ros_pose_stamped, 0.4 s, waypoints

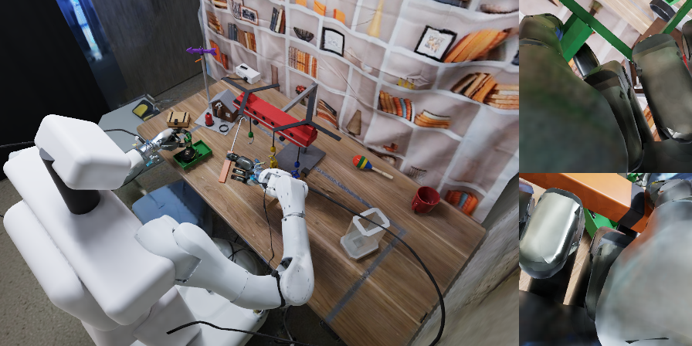R 412 88 239, -37 93 5, -25 -15 96, 13, tips -39 -150 239, -39 -172 240, -18 -139 143, 9 -133 147, 29 -139 138. L 404 354 125, 67 -70 -27, 72 69 0, 14, tips -11 162 229, -13 184 229, 1 151 133, 23 148 131, 42 154 122. Camera -56 -562 1185, 42 43 -80, 72 -70 0
right_pose: {position: {x: 0.4117, y: 0.0875, z: 0.2390}, orientation: {x: 0.227, y: -0.652, z: -0.723, w: 0.030}}
right_gripper: {position: 0.0134}
right_thumb: {thumb_x: -0.0390, thumb_y: -0.1497, thumb_z: 0.2392}
right_index: {index_x: -0.0392, index_y: -0.1719, index_z: 0.2398}
right_middle: {middle_x: -0.0178, middle_y: -0.1386, middle_z: 0.1432}
right_ring: {ring_x: 0.0094, ring_y: -0.1333, ring_z: 0.1474}
right_little: {little_x: 0.0291, little_y: -0.1386, little_z: 0.1384}
left_pose: {position: {x: 0.4044, y: 0.3539, z: 0.1249}, orientation: {x: 0.311, y: 0.732, z: -0.239, w: 0.557}}
left_gripper: {position: 0.0135}
left_thumb: {thumb_x: -0.0110, thumb_y: 0.1622, thumb_z: 0.2294}
left_index: {index_x: -0.0127, index_y: 0.1839, index_z: 0.2290}
left_middle: {middle_x: 0.0012, middle_y: 0.1507, middle_z: 0.1330}
left_ring: {ring_x: 0.0228, ring_y: 0.1477, ring_z: 0.1314}
left_little: {little_x: 0.0417, little_y: 0.1538, little_z: 0.1221}

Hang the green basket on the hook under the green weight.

right_pose: {position: {x: 0.4114, y: 0.0877, z: 0.2385}, orientation: {x: 0.227, y: -0.652, z: -0.723, w: 0.030}}
right_gripper: {position: 0.0000}
right_thumb: {thumb_x: -0.0391, thumb_y: -0.1495, thumb_z: 0.2393}
right_index: {index_x: -0.0391, index_y: -0.1716, index_z: 0.2396}
right_ring: {ring_x: 0.0094, ring_y: -0.1334, ring_z: 0.1473}
left_pose: {position: {x: 0.4056, y: 0.3515, z: 0.1337}, orientation: {x: 0.313, y: 0.728, z: -0.240, w: 0.561}}
left_gripper: {position: 0.0000}
left_index: {index_x: -0.0126, index_y: 0.1836, index_z: 0.2289}
